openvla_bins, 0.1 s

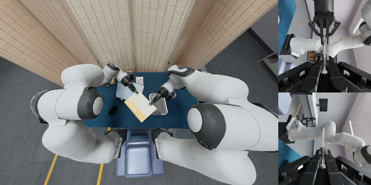R 92 83 587, -74 62 -25, -1 -39 -92, 5. L -20 -2 624, 67 68 -28, -1 -38 -93, 5. Camera 884, -1 -38 -93

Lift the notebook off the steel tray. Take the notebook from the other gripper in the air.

128 128 128 128 128 128 66 128 128 128 128 128 128 0
